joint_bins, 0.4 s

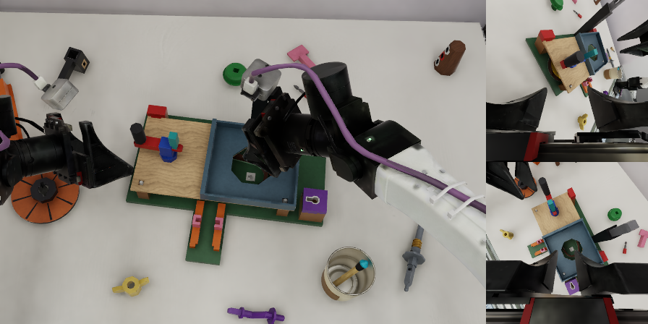R joints 30 95 74 -20 -23 -16, 362 -30 166, 40 69 -60, 84 -54 -6, 38. L joints 6 94 53 -8 55 2, 361 206 103, 46 -78 -44, -48 -63 61, 91. Camera -12 22 863, 44 -4 -90, -1 -100 4

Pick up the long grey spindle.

121 102 101 127 151 147 112 128 128 128 128 128 128 255
